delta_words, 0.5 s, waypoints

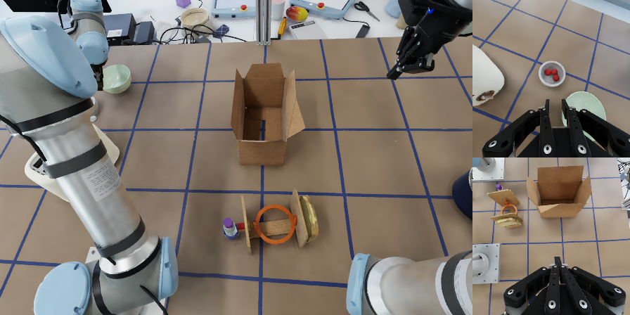R 326 464 467, -26 97 2, 8 0 100, 0. L -552 661 703, -39 92 -3, -31 -10 95, 30. Camera 775, -7 87 49, 100 8 0

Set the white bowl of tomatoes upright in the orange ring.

R right 0 close 1 L left 89 down 26 near 73 tipnear 1 cw 12 tipright 23 close 1
